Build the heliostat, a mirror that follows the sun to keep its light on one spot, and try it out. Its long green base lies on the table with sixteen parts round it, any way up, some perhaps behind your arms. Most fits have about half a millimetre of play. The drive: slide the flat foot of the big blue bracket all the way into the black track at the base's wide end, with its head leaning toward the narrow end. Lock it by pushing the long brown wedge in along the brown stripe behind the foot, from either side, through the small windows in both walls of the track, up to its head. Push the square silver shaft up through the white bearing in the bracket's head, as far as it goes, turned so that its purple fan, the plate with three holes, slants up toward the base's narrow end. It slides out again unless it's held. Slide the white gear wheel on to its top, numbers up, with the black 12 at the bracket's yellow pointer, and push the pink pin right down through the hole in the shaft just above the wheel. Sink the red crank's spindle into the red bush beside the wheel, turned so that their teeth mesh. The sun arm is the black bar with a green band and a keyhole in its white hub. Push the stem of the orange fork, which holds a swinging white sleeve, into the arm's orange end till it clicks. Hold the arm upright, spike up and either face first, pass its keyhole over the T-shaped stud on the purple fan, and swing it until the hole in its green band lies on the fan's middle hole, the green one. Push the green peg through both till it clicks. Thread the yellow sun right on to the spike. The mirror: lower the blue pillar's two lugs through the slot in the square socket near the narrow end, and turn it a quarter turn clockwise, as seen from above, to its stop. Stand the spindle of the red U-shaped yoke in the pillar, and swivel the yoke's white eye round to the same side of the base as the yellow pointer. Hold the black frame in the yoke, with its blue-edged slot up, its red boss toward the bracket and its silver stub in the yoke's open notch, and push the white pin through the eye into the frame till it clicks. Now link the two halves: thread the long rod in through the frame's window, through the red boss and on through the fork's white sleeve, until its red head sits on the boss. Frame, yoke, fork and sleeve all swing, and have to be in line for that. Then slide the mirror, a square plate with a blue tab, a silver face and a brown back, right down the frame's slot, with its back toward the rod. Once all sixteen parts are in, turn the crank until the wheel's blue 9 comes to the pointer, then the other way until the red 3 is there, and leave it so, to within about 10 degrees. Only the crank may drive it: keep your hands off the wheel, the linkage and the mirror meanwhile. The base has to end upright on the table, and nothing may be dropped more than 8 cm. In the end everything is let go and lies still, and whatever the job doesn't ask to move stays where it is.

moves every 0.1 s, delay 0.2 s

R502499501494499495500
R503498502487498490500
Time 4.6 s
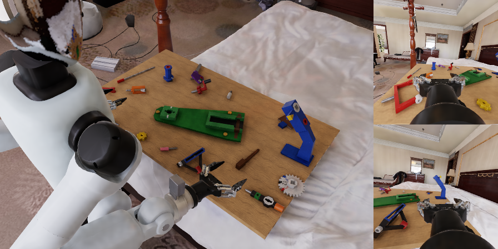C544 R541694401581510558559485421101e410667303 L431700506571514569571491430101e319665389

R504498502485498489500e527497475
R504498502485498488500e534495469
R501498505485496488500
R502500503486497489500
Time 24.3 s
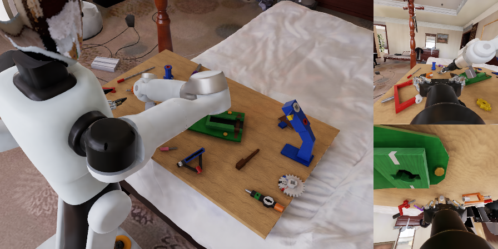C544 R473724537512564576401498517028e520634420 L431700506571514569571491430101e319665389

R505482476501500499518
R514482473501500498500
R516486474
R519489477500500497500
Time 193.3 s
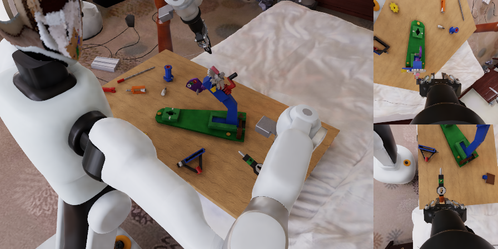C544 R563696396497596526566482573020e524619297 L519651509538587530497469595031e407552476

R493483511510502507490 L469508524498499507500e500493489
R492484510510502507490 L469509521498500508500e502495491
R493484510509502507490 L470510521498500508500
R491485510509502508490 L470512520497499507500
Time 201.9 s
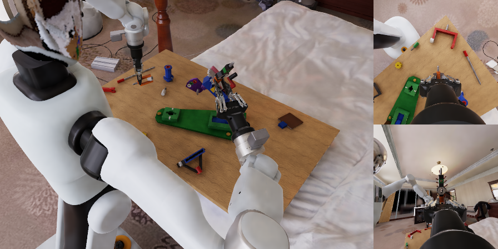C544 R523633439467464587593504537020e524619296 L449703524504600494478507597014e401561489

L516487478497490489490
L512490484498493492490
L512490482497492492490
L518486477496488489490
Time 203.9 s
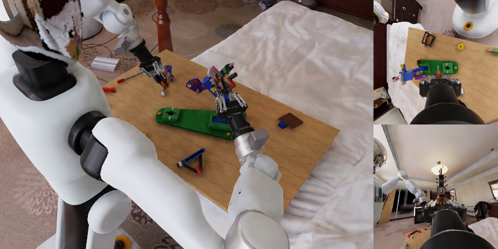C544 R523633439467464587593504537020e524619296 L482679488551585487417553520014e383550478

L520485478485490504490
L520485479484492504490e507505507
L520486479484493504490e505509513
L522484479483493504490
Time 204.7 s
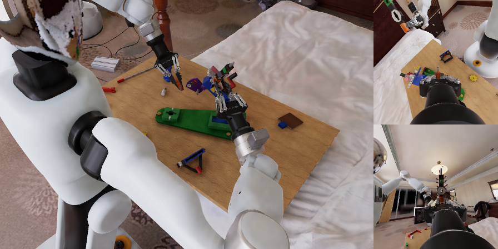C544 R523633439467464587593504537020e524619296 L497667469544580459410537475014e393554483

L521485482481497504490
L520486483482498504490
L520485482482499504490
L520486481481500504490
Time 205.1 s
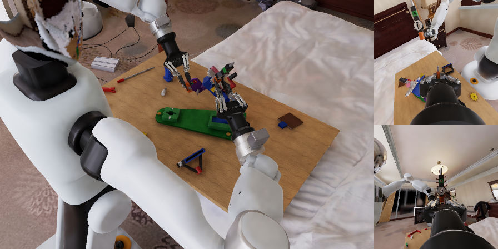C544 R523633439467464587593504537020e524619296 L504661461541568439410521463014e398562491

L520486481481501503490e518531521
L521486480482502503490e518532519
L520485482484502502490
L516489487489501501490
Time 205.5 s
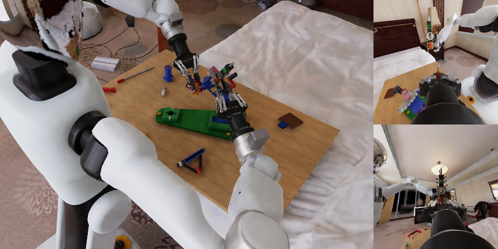C544 R523633439467464587593504537020e524619296 L512655452536551422408504460014e406572497

L517482482491501501490
L519473475490502501490
L513481482494502500490e508511504
L504496495e500509505
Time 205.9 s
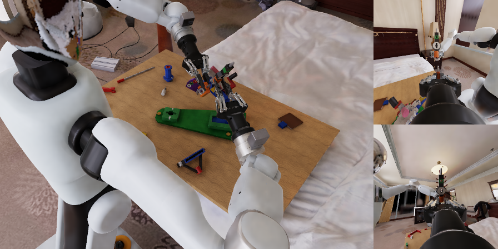C544 R523633439467464587593504537020e524619296 L519647444533539414408496462014e411579500

L501499501
hold
hold
L502497500499501498490
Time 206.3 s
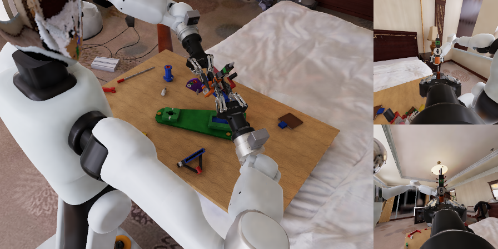C544 R523633439467464587593504537020e524619296 L520646442532537413407495463014e413581501

L504495499499501496490
L504496498499501496490
L502495497
L502495497
L502494496
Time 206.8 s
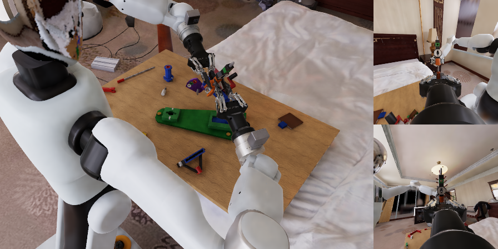C544 R523633439467464587593504537020e524619296 L521644442533535412407498464014e413582501

L502493495e498503502
L502491494e498503503
L502489494
L500500500500500500490
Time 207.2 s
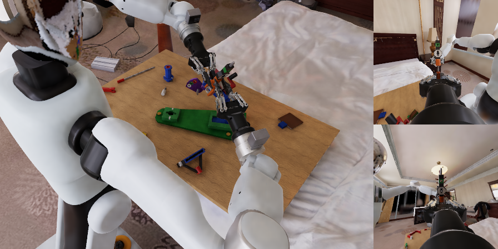C544 R523632439467463587593504537020e524619296 L522644441533536413407498464014e413582501

R499502501 L500500500
R499502501
R499502500
L500498499
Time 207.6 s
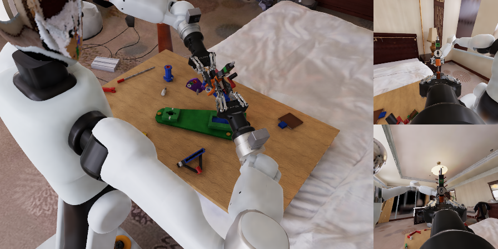C544 R523632439467464587593504537020e524619296 L522644441533536413407498464014e413583502

L500498499
L501496498
L502494496
R499502500 L502492495
R499502500 L503490494
R500500500 L500500500500500500490
L500500500
hold
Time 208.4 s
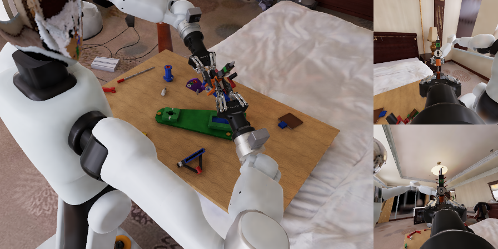C544 R523632439467464587593504537020e524619296 L522643441533537413407497464014e413582501

L500498499
L501498499
L500501500
L499503502
L499505503
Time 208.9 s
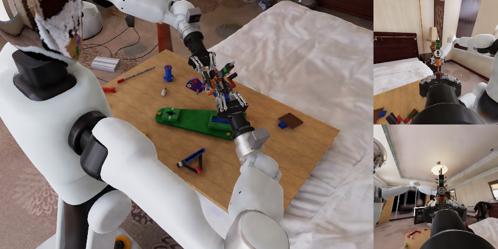C544 R523632439467464587593504537020e524619296 L521644441533537413407497464014e413582501

L499504503
L499503503
L499503503
L499503503
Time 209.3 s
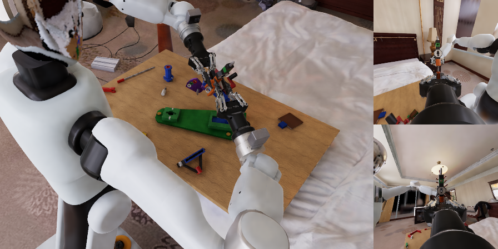C544 R523632439467464587593505537020e524619296 L522644442533536413407498464014e413583502

L499503502
L499502501
hold
hold
hold
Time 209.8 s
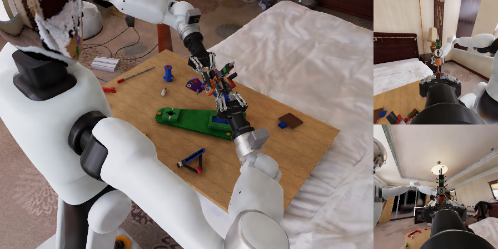C544 R523632439467464587593504537020e524619296 L521644442533537413407498464014e413583502

L500498498
L501496496499500498490
L501494496499500497490
L501493495
L502493495
L502492494
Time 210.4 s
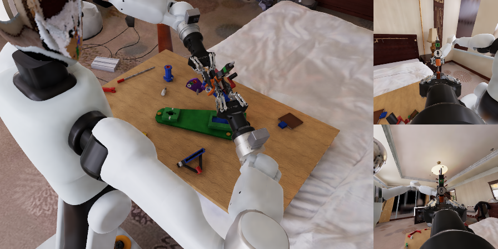C544 R523632439467464587593504537020e524619296 L522644441534536413407499463014e412583502

L502490493
L503488492
L500500500500500500490
L500500500
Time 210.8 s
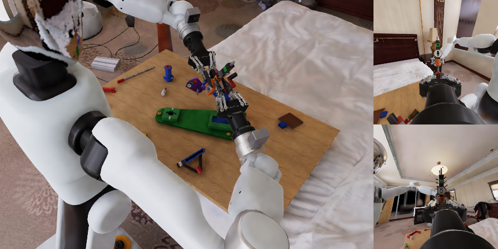C544 R523632439467463587593504537020e524619296 L522643441534537413407498463014e412582502

hold
L501498499
L501498499
L501495497
L502493496
L503491495
R499502500 L503489494
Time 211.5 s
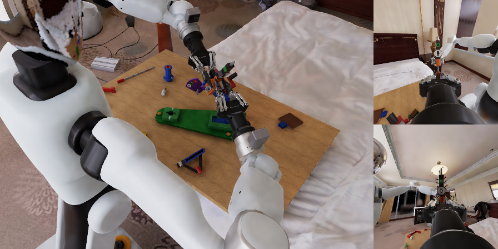C544 R523632439467464587593504537020e524619296 L522643442534537413407498463014e412582502

R500500500 L500500500500500500490
L500500500
hold
L501498499
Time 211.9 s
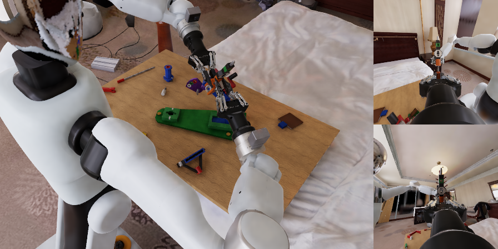C544 R523632439467464587593505537020e524619296 L522643442534538414407498463014e412582501

L501498499
L500500500
L499503502
L499504502
L499503502
L499502502
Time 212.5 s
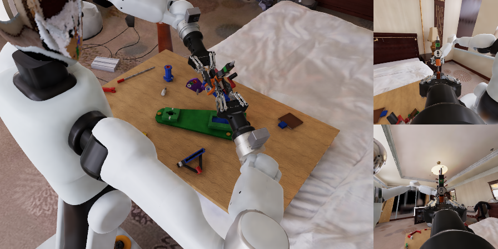C544 R523632439467464587593505537020e524619296 L521643442534537413407498463014e412582502

L499502502
L499502502
L500502501
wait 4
L500499497
L501497495498500499490
L501497494
L501496494
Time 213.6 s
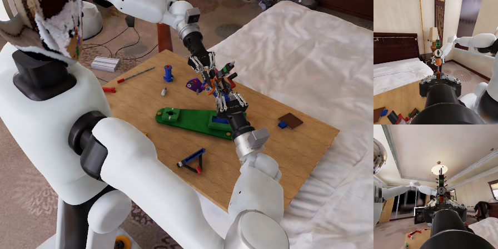C544 R523632439467464587593505537020e524619296 L522644442534536413407498463015e412582502

L501493494
L501492494
L502490493
L502489491
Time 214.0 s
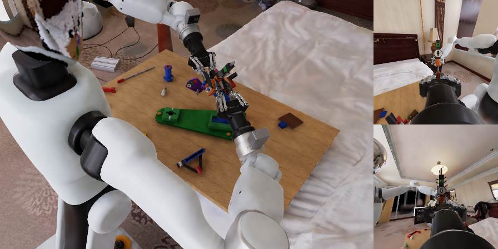C544 R523632439467464587593504537020e524619296 L522643441534536413407498462014e412582502

L500500500500500500490
R499502500 L500500500
R499502500
L501498499
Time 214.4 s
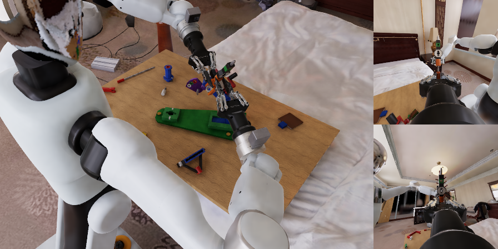C544 R523631439467464587593504537020e524619296 L522643441535537414408497462014e412582501

L501498499
L501496497
R499502500 L502494496
R499502500 L502492495
R499502500 L503489494
R499502501 L504488493
R500500500 L500500500500500500490
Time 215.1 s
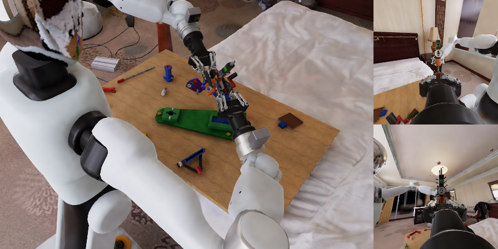C544 R523631439467463587593504537020e524619296 L522643441534538414408497462015e412582501

hold
L501498499
L501497499
L501497499
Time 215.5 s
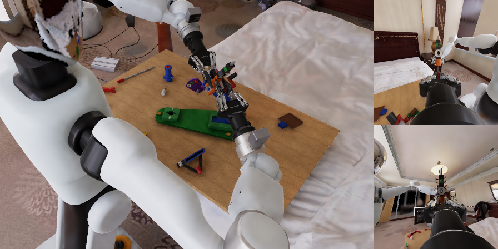C544 R523632439467464587593505537020e524619296 L522643441534538414408496462015e412581501

L500500500
L500502501
L499504502
L499503502
L499502502
hold
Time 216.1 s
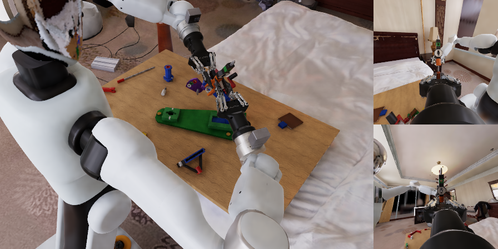C544 R523632439467464587593505537020e524619296 L522644442534537414408497462015e412582501

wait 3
L500497499499500499490
L500494497498501498490
L500493496497501498490
L501493496
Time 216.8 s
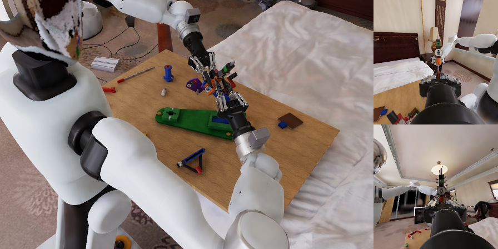C544 R523632439467464587593505537020e524619296 L522643442534536413407497462015e412582502

L502492496
L503491495
L503490494
L504489493
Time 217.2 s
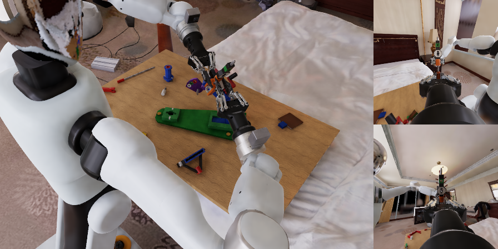C544 R523631439467464587593504537020e523619296 L522642441534535413407497462015e412583502

L500500500500500500490
R499502500 L500500500
R499502500
L501498499
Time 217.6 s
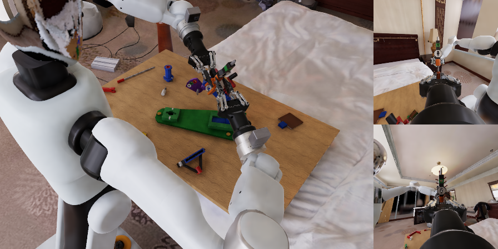C544 R523631439467464587593504537020e523619296 L522642441534535413407497462015e412582502

L501498499
R499502500 L501496498
R499502501 L502493496
R499502501 L503491495
R499502500 L503489494
R500500500 L500500500500500500490
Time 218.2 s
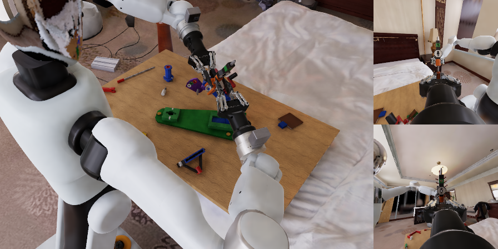C544 R523631439467464587593504537020e523619296 L522642441534536413408496462015e412582502

L500500500
L500498499
L501498498
L501498499
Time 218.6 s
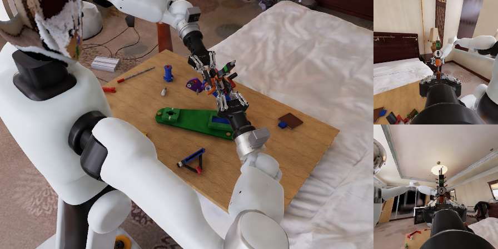C544 R523631439467464587593505537020e523619296 L522643442534536413408496462015e412582502

L500500500
L499503502
L499504502
L499503502
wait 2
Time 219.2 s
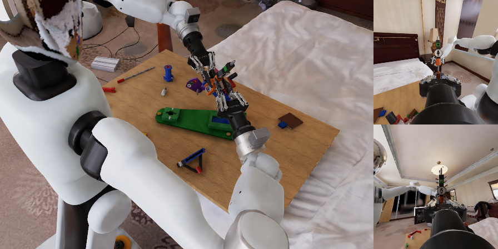C544 R523632439467464587593505537020e523619296 L521643442534536413408496462015e412583502

hold
L501499499
L503496497499501499490
L504495496
L503495495
L502493495
L503492494
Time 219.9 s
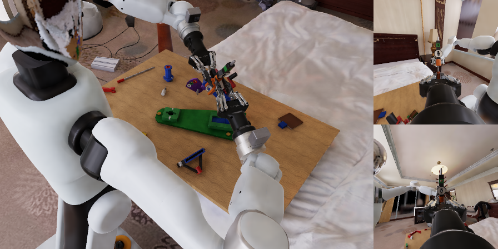C544 R523631439467464587593505537020e523619296 L522643442534535413407497463015e412583502

L503491493
L503490492e498501501
L500500500500500500490
R498502500 L500500500
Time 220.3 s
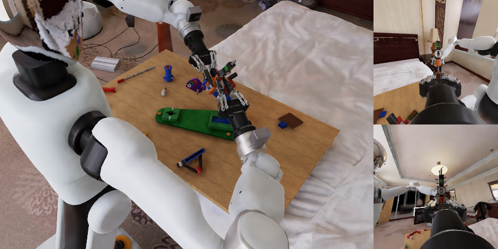C544 R524631439468464587593504536020e523619296 L522642441534536413407496462015e412582502

R498502500
L501498499
hold
L502497498
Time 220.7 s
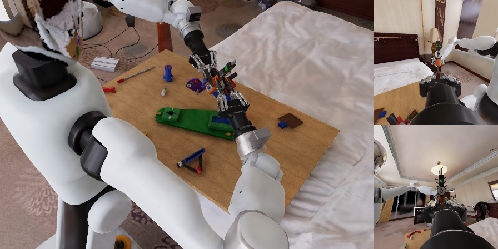C544 R524631439467464587593504537020e523619296 L522642441534536413407496463015e412583502

R499500500 L502495497
R498501500 L502493496
R498501500 L503492495
R498501500 L503492494
L503493496
R498501500 L503493496
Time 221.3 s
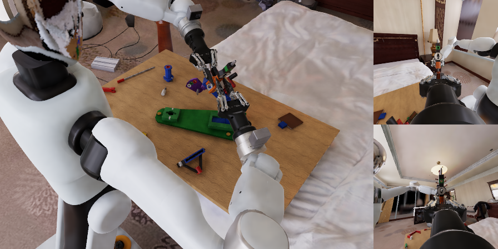C544 R523632439468464587593505536020e523619296 L523640440534536413407496463015e412582502

L503493496
R498502501 L504492496
L504492496e498502502
L504492496e498503502
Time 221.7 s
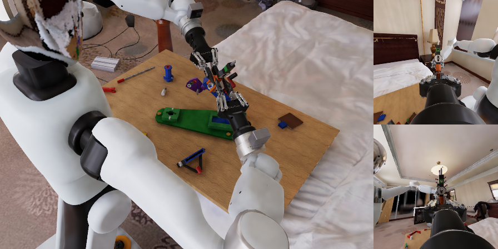C544 R523632439467464587593504536020e523619296 L523638439533536413407496463015e412582502

R500500500 L500500500500500500490
L500500500
hold
L501498499
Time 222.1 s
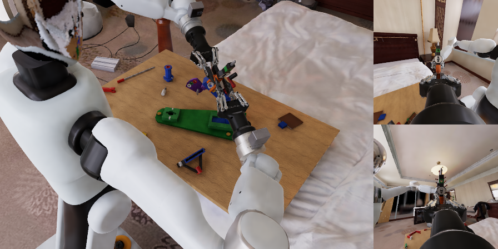C544 R523632439467464587593505537020e524619296 L523638439533537413407496463015e412582502

L501498499
R500501500 L502496498
R499503500 L502494498
R498504500 L503492497499500499490
R498506501498499500490 L503490496
R497507501 L504489495498500498490
R496508501 L504487494498500497490
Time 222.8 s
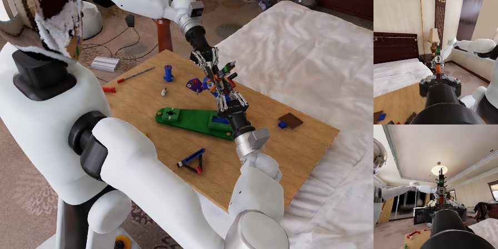C544 R523632439467463587593504537020e524619296 L523638439533537413407495463015e412582502

R496510500497499500490 L504484493498500497490
R495511500497499501490 L505482492497500497490
R495511500497499501490 L504483493497500497490e499502502
R495510501497499501490 L504483493498500497490
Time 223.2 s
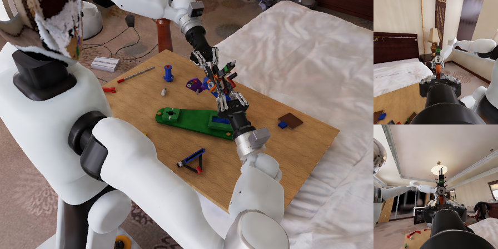C544 R523632439467464587593504536020e524619296 L523638439533537413407495463014e412583502

R500500500500500500490 L500500500500500500490
hold
L501498499
L501498499
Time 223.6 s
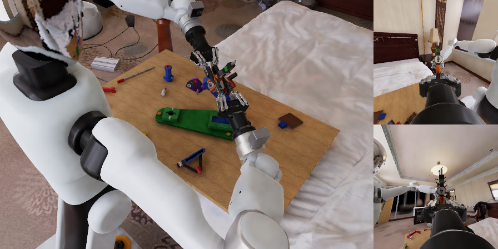C544 R523632439467464587593504536020e524619296 L523637439533537413407495463014e411583503

L501498499
L501498499500500499534
L501498499500500499534
L500499499500500500527
R504499501 L499500499500500501510
R503499501 L499502500
R502499500 L499502500
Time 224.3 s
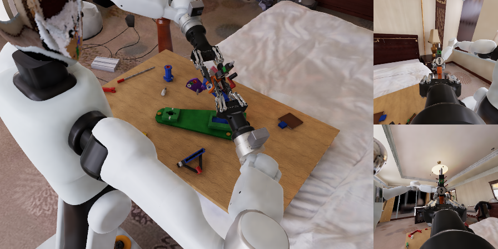C544 R522632439467464587593505537020e524619296 L524636439534536413408496462046e411583502

R502499500 L499502500
hold
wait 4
L498498504
L497497507
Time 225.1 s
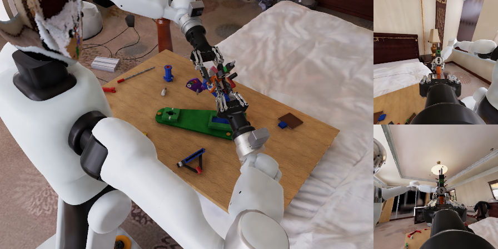C544 R523632439467464587593505537020e524619296 L523637439534536413408495462047e411583503

L497497509
L498497509
L498496509
L498496509
